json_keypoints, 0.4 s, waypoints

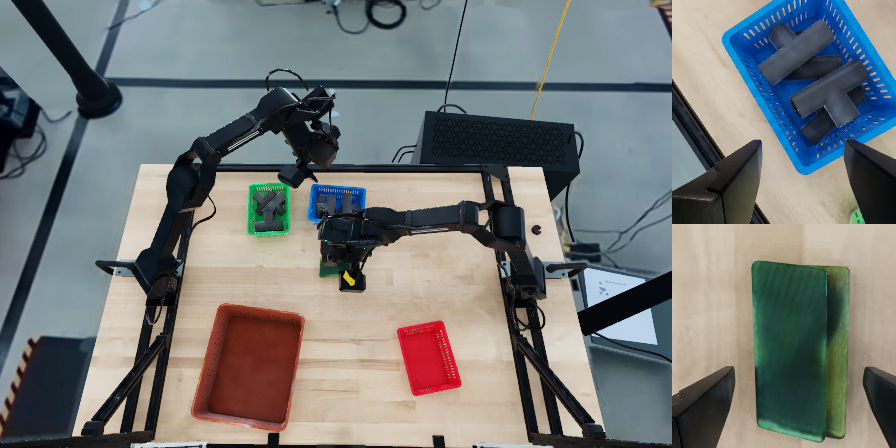R 58 -8 50, 0 26 -97, 100 0 0, 67. L 269 58 154, -13 -33 -93, -81 58 -10, 42. Camera -297 13 1031, 43 0 -90, 1 -100 0
{"right": {"points": [57.7, -38.6, 165.6, 14.4, -7.9, 49.5, 101.3, -7.8, 49.6]}, "left": {"points": [284.2, 98.2, 266.4, 243.8, 75.9, 151.4, 293.9, 40.3, 157.3]}}

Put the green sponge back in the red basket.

{"right": {"points": [58.3, -16.4, 147.1, 11.7, -2.5, 27.8, 105.6, -1.9, 28.1]}, "left": {"points": [288.0, 104.3, 270.3, 243.5, 79.8, 157.1, 297.2, 47.5, 160.4]}}
